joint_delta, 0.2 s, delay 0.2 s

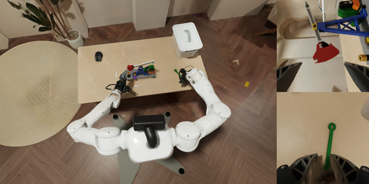R joints -40 -30 25 -76 32 39 31, 525 -354 60, 42 12 -90, 66 -72 21, 31. L joints 68 -35 -30 -102 37 19 20, 516 126 184, 91 -42 -2, 0 5 -100, 85. Camera -32 48 1280, 33 -1 -94, -5 -100 0

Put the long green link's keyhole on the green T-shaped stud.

R557458477609490543594499 L500500500500500500500501
